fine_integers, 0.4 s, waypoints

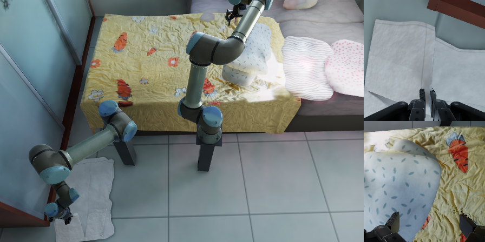R 596 -418 928, 0 0 -100, -12 99 0, 88. L -497 590 168, 9 4 -100, 92 38 10, 9. Camera -801 -195 2011, 52 4 -85, 9 -100 0
59564,-41833,92774,1919,-31342,40,8759,-49656,59016,16782,17086,25679,1214,899

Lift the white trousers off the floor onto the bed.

59562,-41824,92778,1915,-31359,37,8760,-47066,57054,33672,16773,25061,2536,36
